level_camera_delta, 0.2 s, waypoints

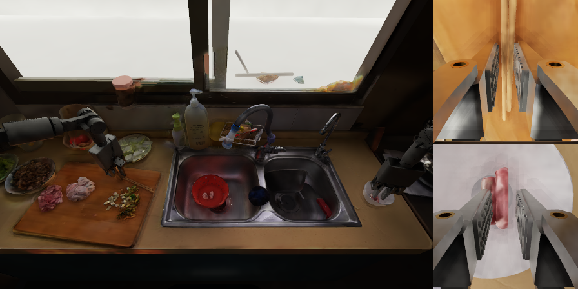R 644 722 411, 14 99 0, 93 -13 -35, 19. L -406 736 509, 0 100 0, -40 1 -91, 12. Base. Camera 938, 0 73 68, 100 -1 0

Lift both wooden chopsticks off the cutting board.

R501496498500500500501 L500500500500500500489 B500500500
